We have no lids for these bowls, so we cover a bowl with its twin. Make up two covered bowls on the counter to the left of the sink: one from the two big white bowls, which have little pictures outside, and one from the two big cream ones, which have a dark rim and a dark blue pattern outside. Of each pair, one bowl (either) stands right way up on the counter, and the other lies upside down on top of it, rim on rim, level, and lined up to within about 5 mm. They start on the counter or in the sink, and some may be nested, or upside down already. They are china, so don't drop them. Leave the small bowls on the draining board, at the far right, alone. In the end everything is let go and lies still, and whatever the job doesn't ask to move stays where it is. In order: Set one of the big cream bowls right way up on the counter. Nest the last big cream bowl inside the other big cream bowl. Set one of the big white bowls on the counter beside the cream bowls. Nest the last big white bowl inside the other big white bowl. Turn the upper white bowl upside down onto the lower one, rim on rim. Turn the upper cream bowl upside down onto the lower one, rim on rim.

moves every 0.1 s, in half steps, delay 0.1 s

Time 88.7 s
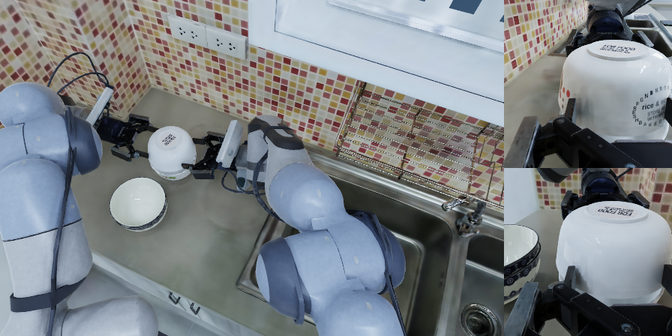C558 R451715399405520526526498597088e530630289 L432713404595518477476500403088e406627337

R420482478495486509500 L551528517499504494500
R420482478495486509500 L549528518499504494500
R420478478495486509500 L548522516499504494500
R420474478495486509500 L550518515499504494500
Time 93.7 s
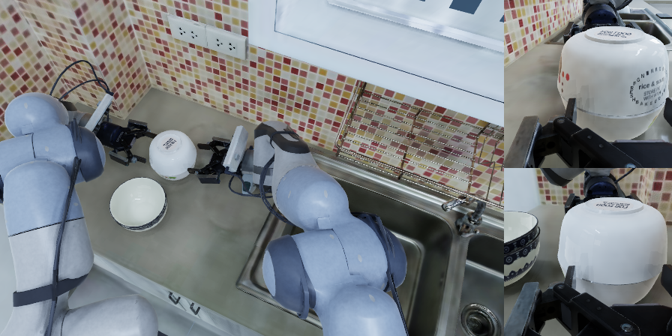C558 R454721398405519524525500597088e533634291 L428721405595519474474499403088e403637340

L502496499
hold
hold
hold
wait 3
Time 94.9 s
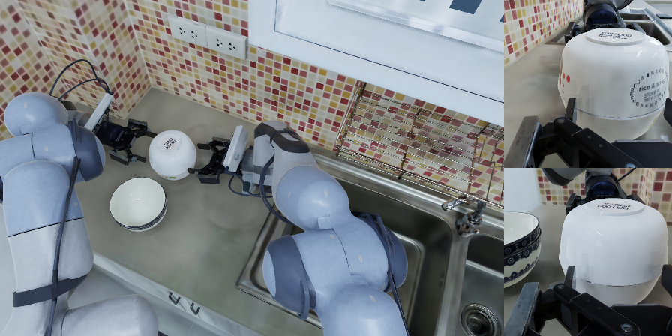C558 R454721398405519524525500597088e533634291 L428721406595519474474499403088e403637339

hold
hold
hold
hold
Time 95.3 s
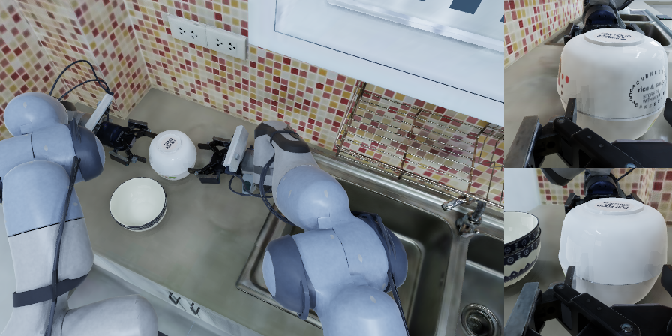C558 R454721398405519524525500597088e533634291 L428721405595519474474499403088e403637339

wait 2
R502496499 L499498503
R504490498 L495492502
R515470494502500499500 L485472505504500500500
R524452490504500498500 L474454505506500499500
R529444481516496493500 L464444498519504498500
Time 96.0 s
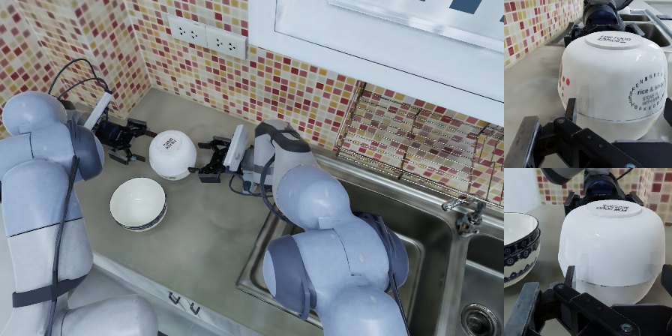C558 R455719398405520525525500597088e533632290 L427719406595519475474500403088e403636339

R529442472528492490500 L460442489531508495500
R520458461547486482500 L463460475551516493500
R510476454560482478500 L469476465566520491500
R502490449571478473500 L476490460574522489500
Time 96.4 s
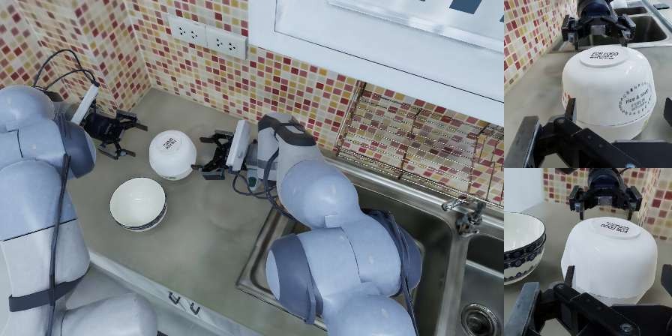C558 R458712396406522524521484597088e534624287 L421712405594523475471516406088e401631337

R494500448574478470500 L480498459578522488500
R490502448576476469500 L480502461580522489500
R486500447575476467500 L480502461583522490500
R484496448576474469500 L479502463583524490500
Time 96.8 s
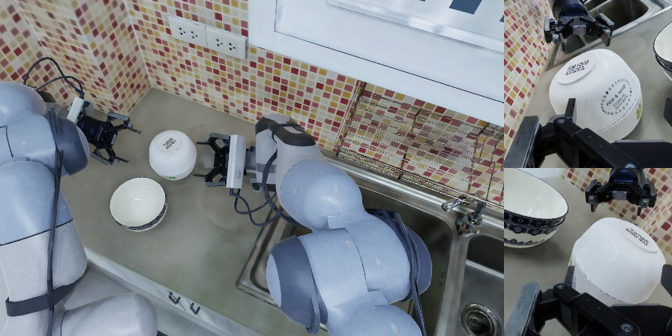C558 R458712390407528523506448585088e534618284 L418711399592527473462552423088e401625334

R484496450576474469500 L479500463583524490500
R485494452576472469500 L479498463583526490500
R487496451576470469500 L479498463581526490500
R485494452576468469500 L478498464581528490500
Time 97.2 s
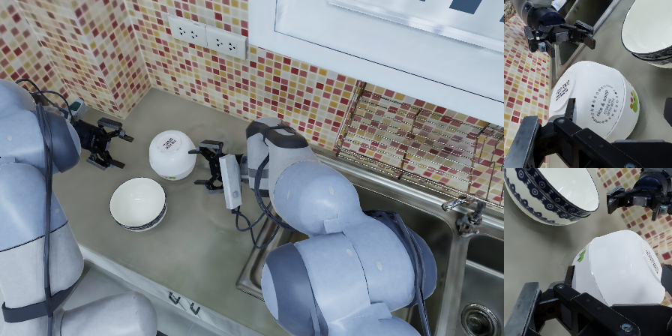C558 R456712384409535523485421559088e532612280 L414711393591533474458579456088e401618331

R485494452574466470500 L478500464581530490500
R485494452574464470500 L478500464581532490500
R485496452574464470500 L477500467579534491500
R485496452574462470500 L477500467579534491500
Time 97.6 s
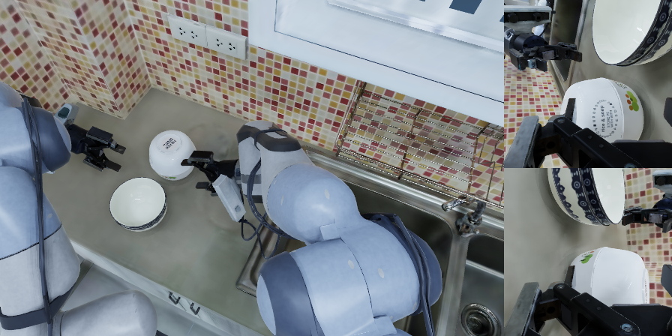C558 R455712377412541522462409517088e530606276 L410712386588540474459591504088e400612326

R483496453572462470500 L475500467579534491500
R483494453572460470500 L475500467579534491500
R483494453570460471500 L474500466579536491500
R483492453570458471500 L474498466577538492500
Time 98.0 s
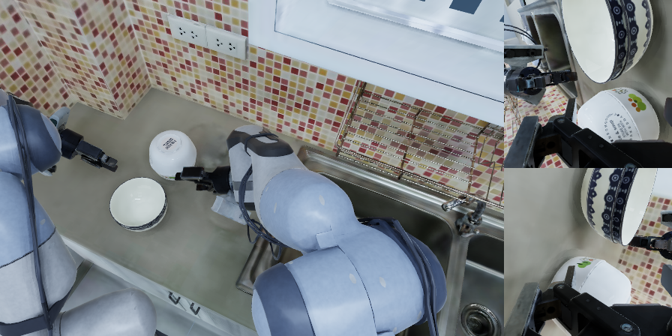C558 R453712371415547522448418477088e528602272 L407712381585546475468583546088e400606322

R483492453570456471500 L474498466577540492500
R483492453569454472500 L475498467576540493500
R482492453569452472500 L473498468575542491500
R482494455569450472500 L473498468573544492500
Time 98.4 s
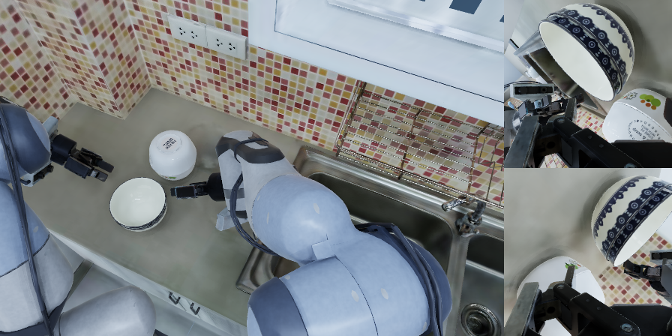C558 R452712365417552521446437444088e527599268 L404712376582551476483564575088e400602318

R482494455569450472500 L473500468574544494500
R481494456566450471500 L474500470574544494500
R481494456564452472500 L476500469572544495500
R472502462557456475500 L485508472563538494500
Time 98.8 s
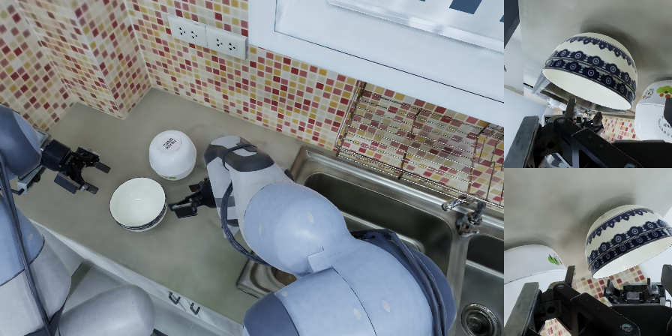C558 R451713359421558520456468416088e526596265 L401713370579556476505532594088e400598313

R464512468550460480500 L495516474557532495500e495476465
R453528482537470486500 L514532476542524497500e495484474
R445540494528478490500 L528544479531518497500
R441546506518488496500 L532546484519510498500
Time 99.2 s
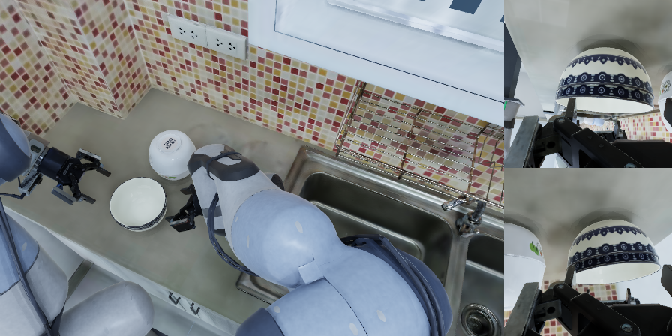C558 R447715354424562520470493405088e524595263 L401716366577560479522507597088e400594309

R440550518511494500500 L533544490511504500500
R449540527508498503500 L519528498506500499500
R457528532506500504500 L510516507506498499500e487502495
R466516532505500507500 L499506513506498499500e487504495
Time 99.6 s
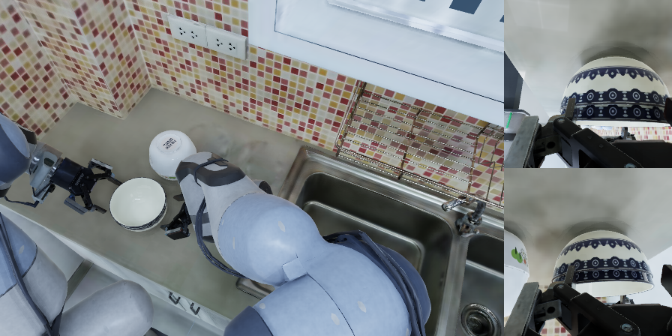C558 R443720352426564519474498403088e521597264 L407722362576561478526503597088e400594308

R470506531505500507500 L493500514506498499500
R473502527505500507500 L487500510
R474500525505500507500 L486500508
R476502524505500507500 L487500510
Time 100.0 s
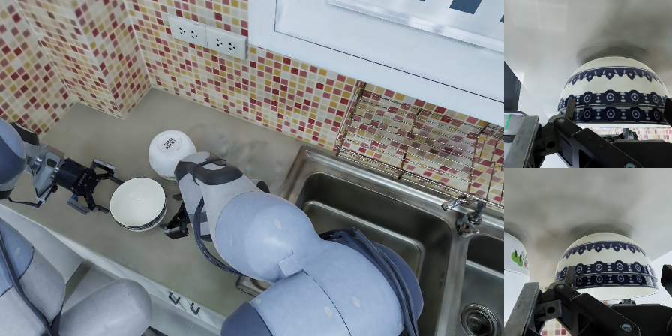C558 R442721353425564519474499403088e520599266 L408722363576561479526502597088e399594307

R477504521504500505500 L489500509
R482506514 L489500509
R491504509 L491498509
R497502503 L492498508
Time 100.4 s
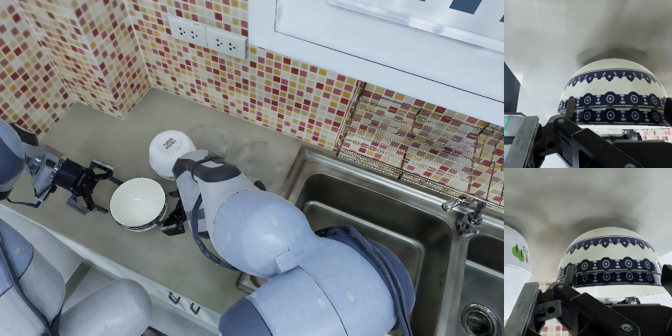C558 R439722356424562520475500403088e519601267 L407723363576562479525501597088e399594307

L497498508
R504494498 L499498507
R505494498 L501498506
R505494498 L502500504
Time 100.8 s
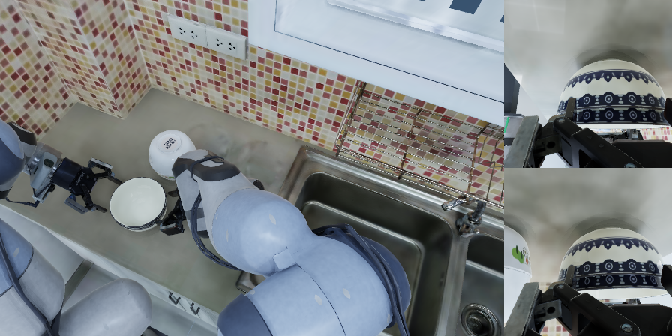C558 R438723356424562520474500403088e519602268 L406722363576562480525500597088e399594307

R505494496
R505494496
R505494496
R503494497
R502496495
R502496495
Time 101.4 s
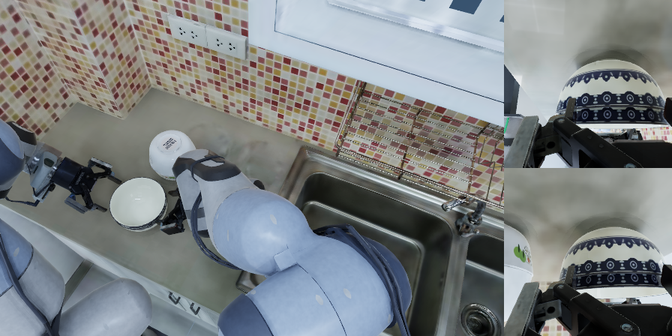C558 R439722357424562520474500403088e519602268 L406722364576562480525500597088e399594307

R503500492
R503500492
R504502494
R504502494
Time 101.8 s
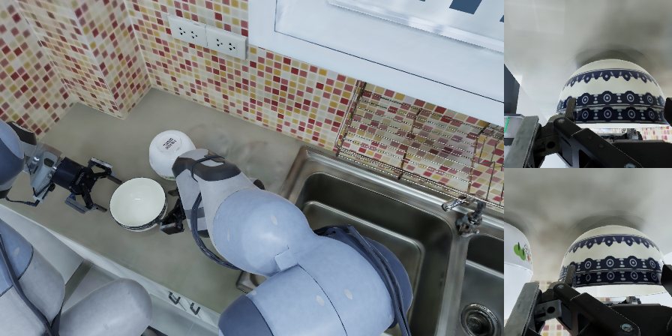C558 R439722356424562520474500403088e519601268 L406722364576562480525500597088e399594307

R503500497
hold
hold
hold
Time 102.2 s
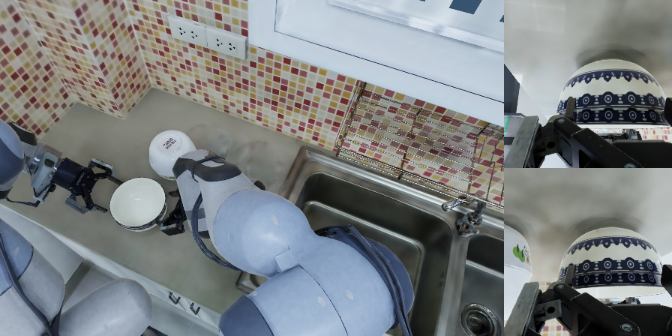C558 R439722356424562520474500403088e519601268 L406722364576562480525500597088e399594307

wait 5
R500504500 L500500500
R499508498
R497510499
R494512501 L502500499
R490512502 L505500498e489500490
R487512506 L509500496e488498488
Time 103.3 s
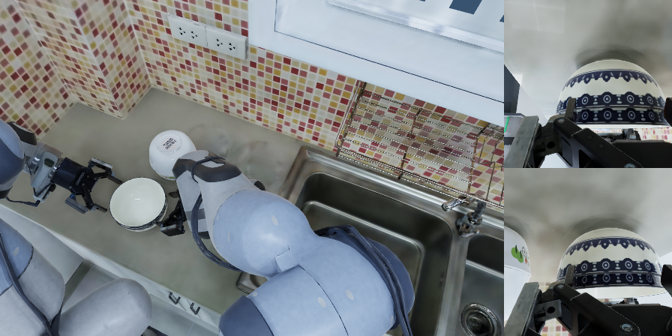C558 R439722355424562520474500403088e519601268 L406722364576562480525500597088e399594307

R484512507 L513500494
R481512511 L513502490
R477510512501500502500 L514504487498498501500
R475508513 L519504483
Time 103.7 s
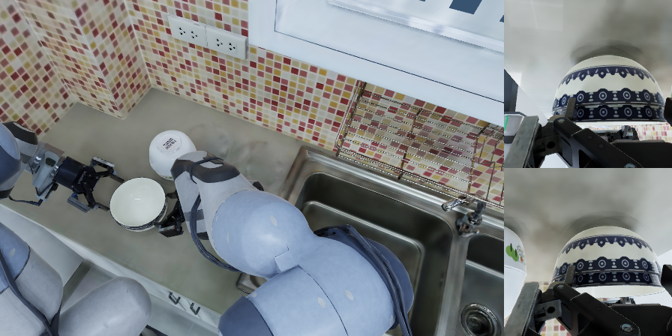C558 R438722354424562519475500403088e519601267 L408722364577560480526499597088e398594307

R470506516502500504500 L524504481496500500500
R464504518 L529502481495500498500e490494483
R453500518501500506500 L534500478e489494481
R442494517501498508500 L544498476494502496500
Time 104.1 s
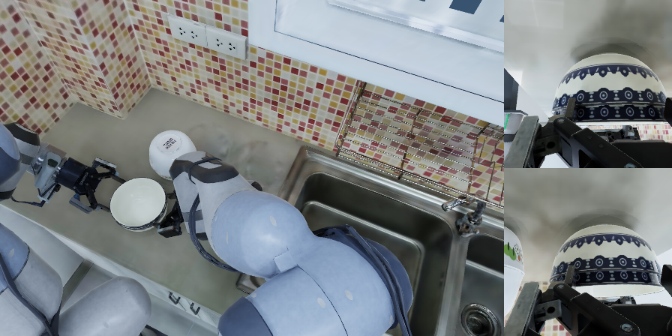C558 R437722354424562520475500403088e519601267 L410722364578559480526499597088e397594307

R434490514500496511500 L544498476492502497500
R431486511501496513500 L547496477492504497500
R430474509501496513500 L546484480493504499500
R430462509501496513500 L546472480493504499500
